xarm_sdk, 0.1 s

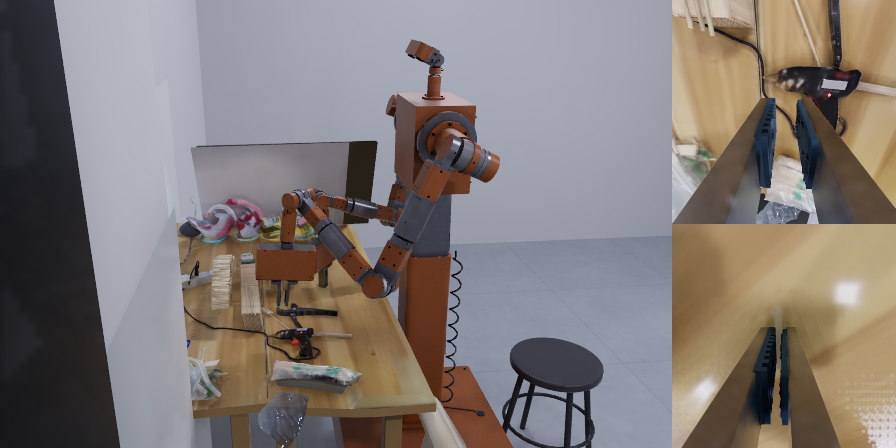R 328 -68 14, 0 0 -100, -57 -82 0, 4. L 469 268 128, 10 1 -99, -99 -7 -10, 13. Camera 475 1776 901, -10 -93 -34, -99 10 0
right.set_servo_cartesian([328.5, -68.3, 13.9, -179.9, -0.1, -34.6])
right.set_gripper_position(34)
left.set_servo_cartesian([468.8, 268.0, 127.5, -174.2, 0.1, -85.9])
left.set_gripper_position(123)

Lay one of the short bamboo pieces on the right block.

right.set_servo_cartesian([328.4, -68.5, 19.4, -179.9, -0.1, -34.6])
right.set_gripper_position(9)
left.set_servo_cartesian([468.9, 268.0, 127.6, -174.2, 0.1, -85.9])
left.set_gripper_position(120)
